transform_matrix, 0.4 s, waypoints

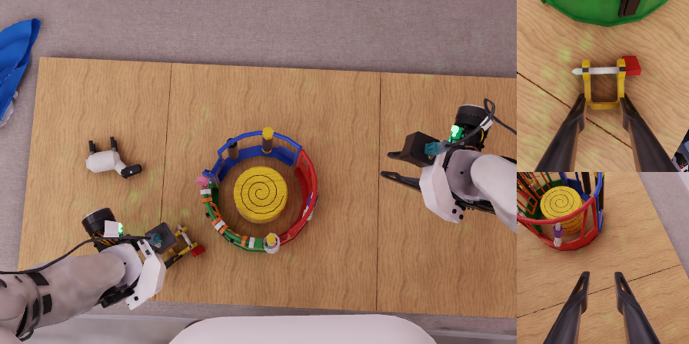R 305 -143 168, 27 70 -66, 93 -37 -1, 22. L 218 147 33, 30 -55 -78, -87 -49 1, 29. Camera 141 26 1058, 18 0 -98, -3 -100 0
right matrix: 0.248 0.930 0.272 0.305 0.614 -0.368 0.698 -0.143 0.749 -0.006 -0.663 0.168; gripper: 0.022
left matrix: 0.394 -0.869 0.300 0.218 -0.675 -0.495 -0.548 0.147 0.624 0.013 -0.781 0.033; gripper: 0.029

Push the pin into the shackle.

right matrix: 0.247 0.930 0.272 0.305 0.615 -0.368 0.698 -0.143 0.749 -0.005 -0.663 0.168
left matrix: 0.390 -0.869 0.303 0.219 -0.677 -0.494 -0.545 0.147 0.624 0.008 -0.782 0.071; gripper: 0.000
